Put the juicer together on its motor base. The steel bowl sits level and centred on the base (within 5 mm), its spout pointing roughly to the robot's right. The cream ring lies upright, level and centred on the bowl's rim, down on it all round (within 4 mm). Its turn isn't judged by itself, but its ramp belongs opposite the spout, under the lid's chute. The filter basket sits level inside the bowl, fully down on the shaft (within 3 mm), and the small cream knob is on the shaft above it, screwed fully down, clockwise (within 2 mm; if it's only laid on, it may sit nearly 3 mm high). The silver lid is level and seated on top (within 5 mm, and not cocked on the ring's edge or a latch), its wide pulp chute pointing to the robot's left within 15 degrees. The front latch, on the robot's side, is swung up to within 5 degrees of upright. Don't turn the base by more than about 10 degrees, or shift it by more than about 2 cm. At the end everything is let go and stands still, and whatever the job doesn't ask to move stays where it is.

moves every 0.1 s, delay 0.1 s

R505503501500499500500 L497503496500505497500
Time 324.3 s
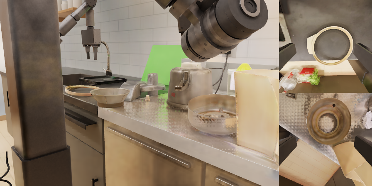C511 R551507422518596520597485483080e531498361 L430520590500600500563500422080e380497559

R510505502500497500500 L495507490500510494500
R521512503500494502487 L488513482499518490492
R531518505500492502487e511490476 L483517475498526486492
R541525504499490503481e513488476 L475523468498533481487
R550530503498488504483 L470527462498539477489e562517378
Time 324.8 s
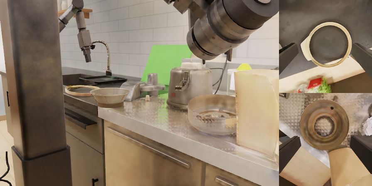C511 R561514424512597523599489493064e533496355 L425524583518598496532490406070e369504552

R549530505499489504481 L472531449496544473486e570503387
R546527505500489504486 L467536436494551468488e532503415
R535523506500492503490 L464539431494555466487e489510442
R525522505499495502493 L462537436496553466490e454515465
R512517505500497500500 L468531454497538475493e444514482
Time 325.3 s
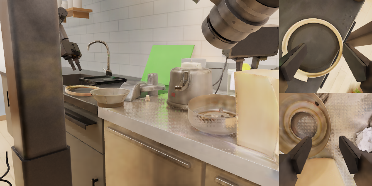C511 R583529427501597524599496513037e539491354 L413535564545583467455489411047e375510522

R504513504 L475526476497521489495
R501506503 L488521488499511495500
R500502502 L496518497500503499500e475503498
L499510498e481502499
L497504499
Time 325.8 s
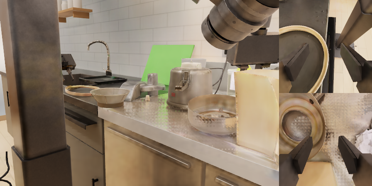C511 R586533428500597524599496514035e539492354 L404546554547573451430498429043e357514518

hold
hold
L502501499
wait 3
R500505501499500501495 L500505499500500499495
R500511502499501501495 L501509499499500499495
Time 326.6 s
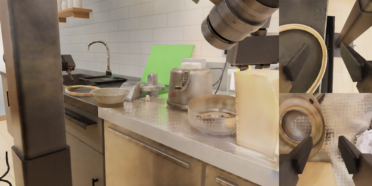C511 R586534428500597524599496514034e539492355 L405547554547573451429498429041e355514518

R500523505500502501492 L500518498499500499490
R500533507500503502493 L501526498499500499491e485501496
R498532506499502502495 L500528497498500500493e484501497
R497527506 L498527497499500500495
R498520505 L499519498
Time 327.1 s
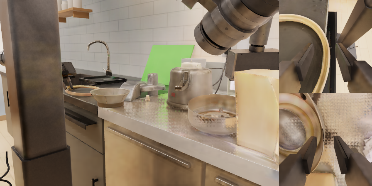C511 R587548432500597523599497511023e536494357 L406559553549571450430499429028e350514516

R498515503 L499512499
R499508501500500501477 L499506500500501500472
R499502500500500501477 L499502499500501500472
R500500500500500500495 L500500500500500500490
R500500500500500500495 L500500500500500500491
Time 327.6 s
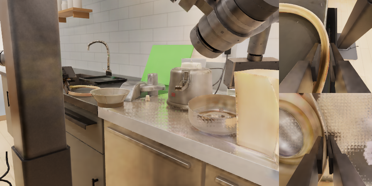C511 R586552432499597523599498511005e535496358 L405563553549571449429498430010e349514516

R500500500500500500495 L500500500500500500491
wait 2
R500494500 L500494500
R500487500 L500487500
R501472501500503500495 L506474500
R501460501500506500495 L511463499
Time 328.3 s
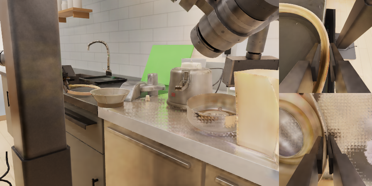C511 R585549432498598522599499511005e535495359 L404559552548571449429497430010e350514516

R503447501500516501495 L527463496499501500491
R503439501500527502495 L541466493498501500491e523498512
R502438505501531501495 L552465490498502500491e526497514
R500441507501532502495 L554466488498503500491
R494450515500532502495 L558464488498503499491
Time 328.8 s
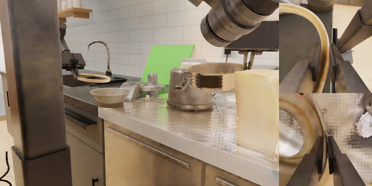C511 R585521431504598519594503467005e541490366 L422541548546570445429492431010e361513521

R490456523500532502495 L560463488498503500491e536490520
R481468533501532502495 L560462488497503500491e531489525
R475477541501532502495 L556464488498504500491
R468487549501531503495 L557464488498503500491
R464492553501531503495 L559462487497503500491e534480525
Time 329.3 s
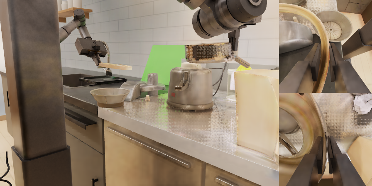C511 R575503448510599513548506412005e539485393 L455521541541568439426487435010e384506531

R462494554500531503495 L559462487497503500491e530478530
R461494554500531504495 L555465490499503501491
R463494550500528504495 L556464489498503500491
R467495545500524503495 L557463488498503500491e533467526
R475499534500517502495 L546469490498502500491e522471529
